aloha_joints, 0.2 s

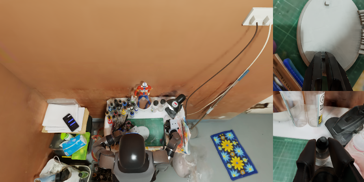R joints -3 -7 -38 -26 -9 40 51, 274 -265 97, 90 13 -41, 14 -99 0, 19. L joints -38 33 -51 -23 -61 67 24, 196 -11 31, 27 -46 -84, -85 -52 1, 6. Camera -85 1 1197, 49 -3 -87, -5 -100 1
[-0.664, 0.573, -0.888, -0.404, -1.058, 1.175, 0.415, 0.07, -0.060, -0.127, -0.659, -0.458, -0.165, 0.701, 0.882, 0.23]

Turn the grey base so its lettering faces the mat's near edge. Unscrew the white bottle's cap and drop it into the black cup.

[-0.663, 0.584, -0.892, -0.411, -1.043, 1.150, 0.397, 0.00, -0.060, -0.127, -0.659, -0.458, -0.165, 0.700, 0.882, 0.00]
